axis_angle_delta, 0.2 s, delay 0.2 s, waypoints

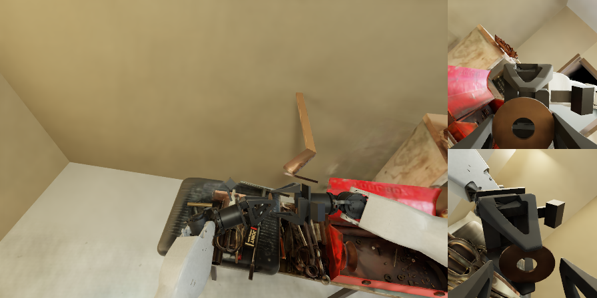R 481 -81 304, 4 100 -4, 74 0 67, 62. L 482 -67 302, 26 -94 23, -67 -1 74, 51. Base. Camera 157 61 862, 69 0 -72, 1 -100 0

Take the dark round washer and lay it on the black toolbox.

right position: -0.1 -0.3 0.0; rotation: 0.54 -0.30 -0.79 0.2; gripper: 6.4
left position: 0.0 0.1 0.0; rotation: -0.89 -0.02 -0.46 0.9; gripper: 4.0
base: 0.0 0.0 0.0
